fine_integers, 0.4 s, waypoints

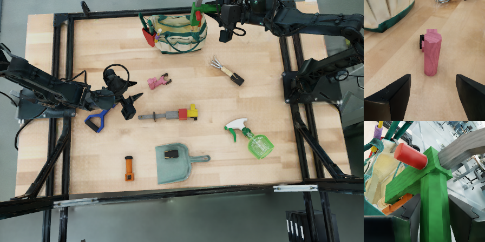R 225 -107 217, 42 85 -31, 72 -12 68, 25. L 17 161 58, 38 -78 -50, -90 -44 0, 43. Camera -319 11 986, 22 -1 -98, -6 -100 -1
22488,-10741,21744,-13934,-19558,-17271,2491,1659,16116,5810,19894,-12332,11456,4346

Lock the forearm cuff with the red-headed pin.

22711,-11617,19012,-13744,-18641,-17710,0,1627,16088,5793,19918,-12270,11395,4412
